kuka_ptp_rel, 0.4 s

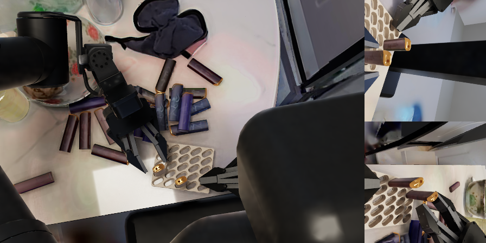R joints 22 -33 41 -121 15 17 35, 140 45 30, 8 82 -56, 100 -9 1, 0. L joints 104 148 41 -69 34 -58 -64, 192 148 59, -81 -30 -51, -36 93 3, 33. Camera 69 109 874, 22 -3 -97, -15 -99 0

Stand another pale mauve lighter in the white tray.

L: PTP_REL {A1 -9.54, A2 -8.26, A3 -4.32, A4 -11.64, A5 3.92, A6 14.91, A7 3.38}
L: GRIP(34.1)
